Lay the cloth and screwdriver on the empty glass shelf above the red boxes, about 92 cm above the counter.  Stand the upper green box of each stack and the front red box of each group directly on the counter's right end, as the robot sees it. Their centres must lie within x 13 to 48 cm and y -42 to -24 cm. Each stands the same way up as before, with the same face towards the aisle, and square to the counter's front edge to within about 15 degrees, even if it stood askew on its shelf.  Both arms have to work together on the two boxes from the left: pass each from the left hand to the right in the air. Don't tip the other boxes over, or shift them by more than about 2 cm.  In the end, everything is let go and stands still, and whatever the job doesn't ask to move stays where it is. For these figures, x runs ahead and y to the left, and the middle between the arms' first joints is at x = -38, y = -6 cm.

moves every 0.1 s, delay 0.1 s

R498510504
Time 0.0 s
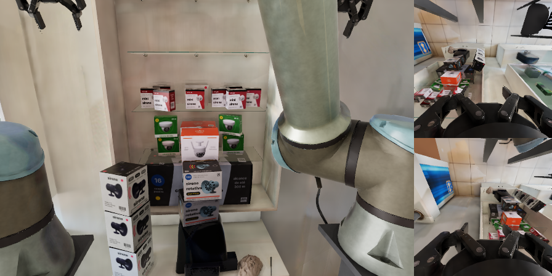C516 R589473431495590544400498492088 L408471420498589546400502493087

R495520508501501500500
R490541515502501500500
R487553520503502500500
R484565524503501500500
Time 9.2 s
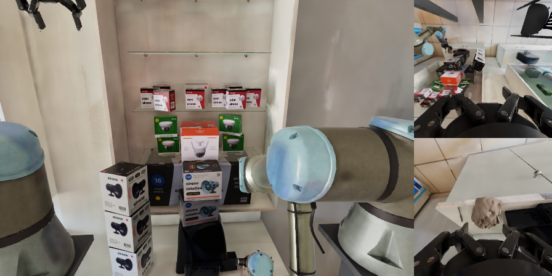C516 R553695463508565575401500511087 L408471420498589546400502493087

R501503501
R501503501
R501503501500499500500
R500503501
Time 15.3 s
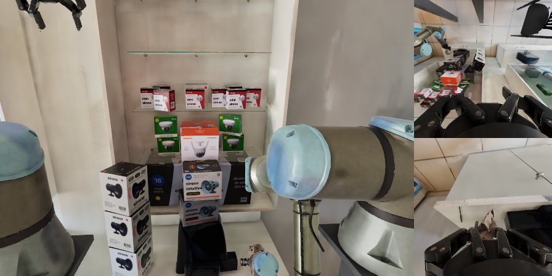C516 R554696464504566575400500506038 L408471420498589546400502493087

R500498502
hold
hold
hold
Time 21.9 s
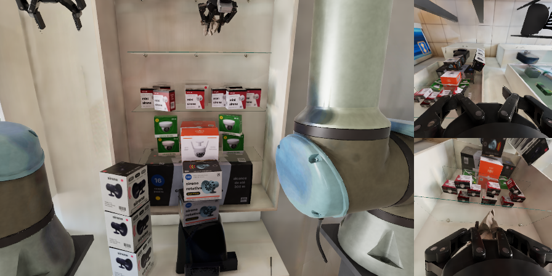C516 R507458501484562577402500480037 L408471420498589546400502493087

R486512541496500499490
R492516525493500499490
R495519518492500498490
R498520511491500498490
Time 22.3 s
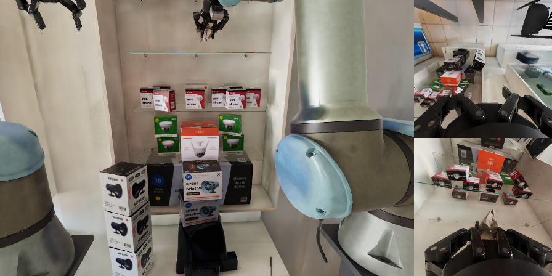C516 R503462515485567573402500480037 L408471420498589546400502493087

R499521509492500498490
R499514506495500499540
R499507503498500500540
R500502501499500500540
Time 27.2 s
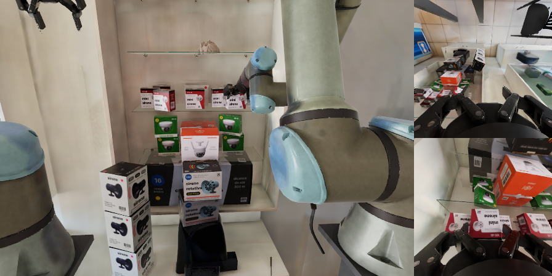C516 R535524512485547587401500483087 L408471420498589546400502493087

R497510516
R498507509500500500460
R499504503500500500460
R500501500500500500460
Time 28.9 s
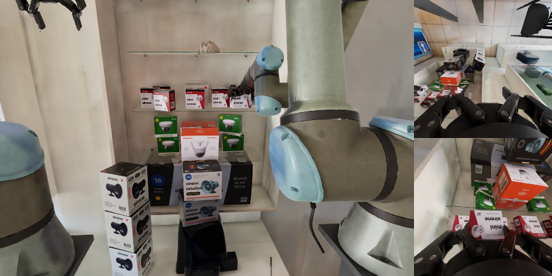C516 R539523500485547587401500483079 L408471420498589546400502493087

R523522451500502500490
R523537462
R524557478500504500490
R524566485500504500490
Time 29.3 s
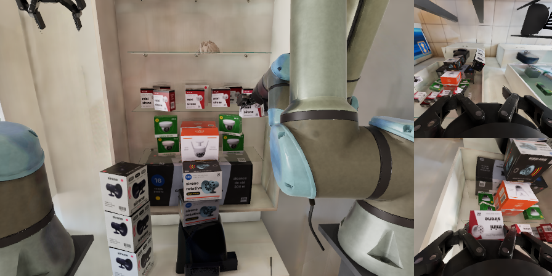C516 R547532483487547587401500485079 L408471420498589546400502493087

R522572491500504500490
R522573491499504500490
R519573492499503500490
R517573493500503500490
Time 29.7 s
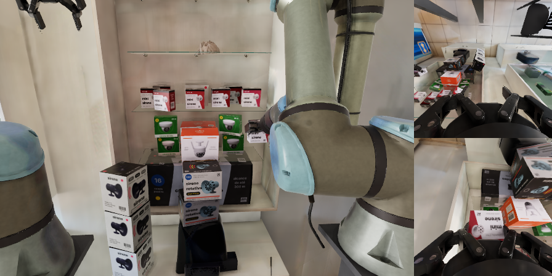C516 R555557479491547588400500490079 L408471420498589546400502493087

R513574495
R510574495500502500490
R506575496
R504575496
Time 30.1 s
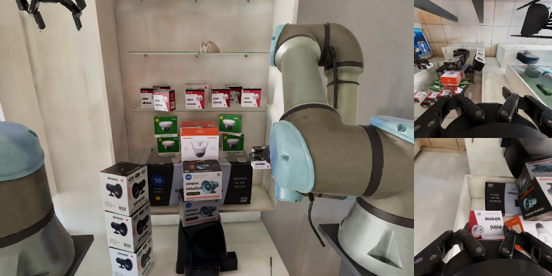C516 R559581478493546588400500492079 L408471420498589546400502493087

R502576497
R501576498
R501575498
R501575498
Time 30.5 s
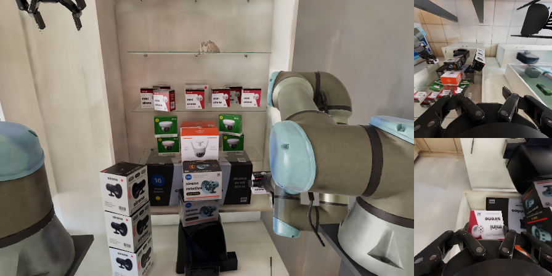C516 R560612477494547588400500493079 L408471420498589546400502493087

R501575497
R500576498
R500576498
R500576498
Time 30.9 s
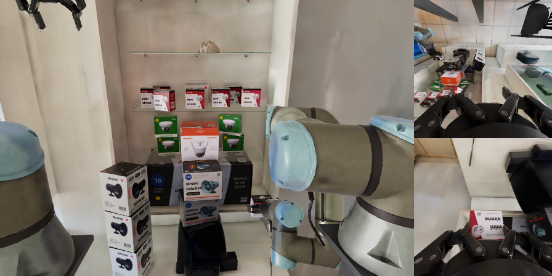C516 R560639476494546588400500493079 L408471420498589546400502493087

R500575497
R500576497
R499570504
R498565510
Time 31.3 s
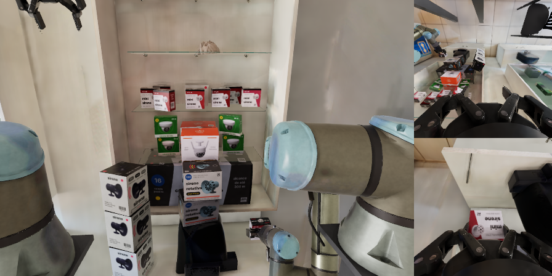C516 R560666476494547588400500493079 L408471420498589546400502493087

R495553524
R493546532
R490532549
R488526557
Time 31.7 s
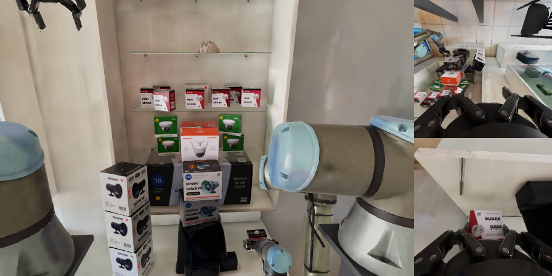C516 R558685485494547588400500493079 L408471420498589546400502493087

R486517566
R486516567
R489513557
R491514544
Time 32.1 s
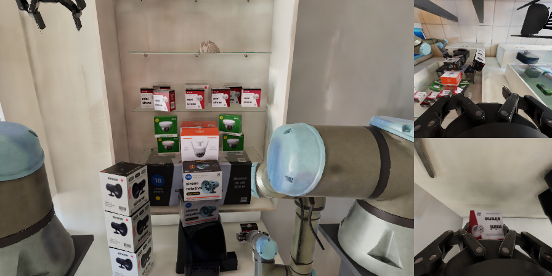C516 R554692509494547588400500493079 L408471420498589546400502493087

R495515526
R497516516
R500514505
R500511502
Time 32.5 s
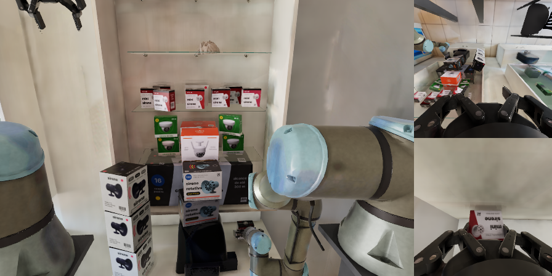C516 R552697519494547588400500493079 L408471420498589546400502493087

R500506499500500500514
R500503500500500500509
R500502499500500500509
R500502499500500500507
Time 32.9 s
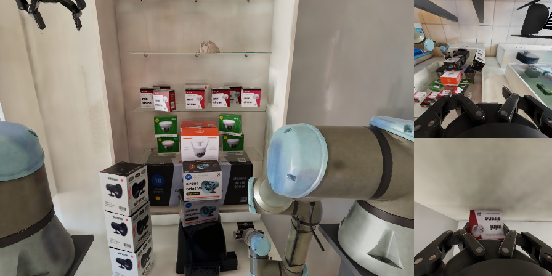C516 R552699519494546588400500493084 L408471420498589546400502493087

hold
hold
hold
R501498489
R501495478
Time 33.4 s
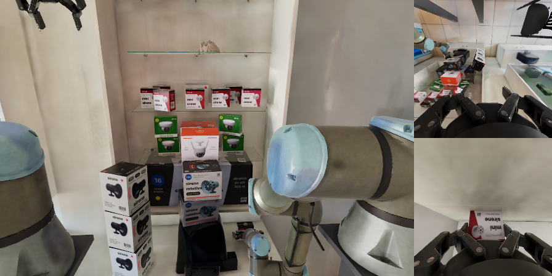C516 R552699519494546588400500493088 L408471420498589546400502493087

R503492467
R504489465500501500500
R511492460497504500460
R517494460495506500460
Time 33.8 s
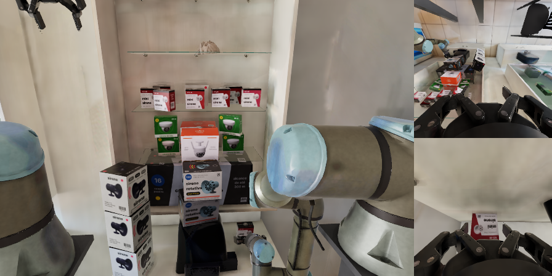C516 R553697506494547588400500494087 L408471420498589546400502493087

R532499452489512501460
R542502446486516501460
R546504444484518502471
R544504448485517501481
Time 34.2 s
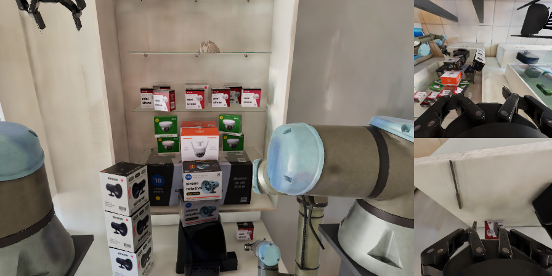C516 R564698488507560580400499509043 L408471420498589546400502493087

R533502461488512501490
R524501472492509501500
R511500489497504501500
R505499496
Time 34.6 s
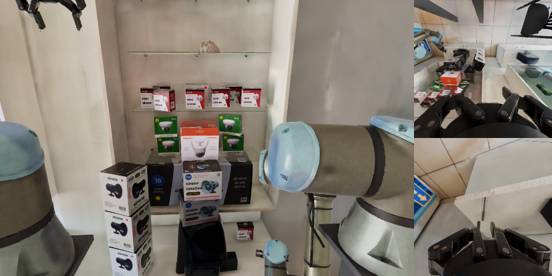C516 R575699474517570569403499524028 L408471420498589546400502493087

R501498502
R500498502
R500499502
R500499502
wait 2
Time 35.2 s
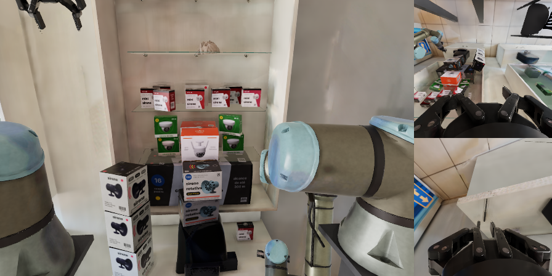C516 R576699473517571569403499525028 L408471420498589546400502493087

hold
R502505507
R503510513
R503514514
R502515509
R501514504
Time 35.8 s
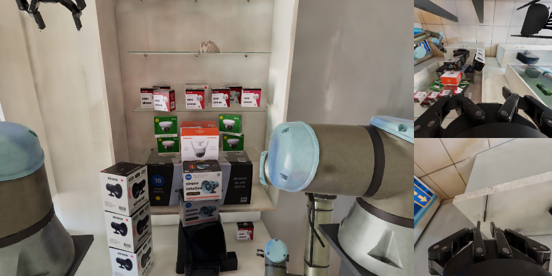C516 R577702478517570569403499525028 L408471420498589546400502493087

R501513501
R500508498
R500504498
R500502498
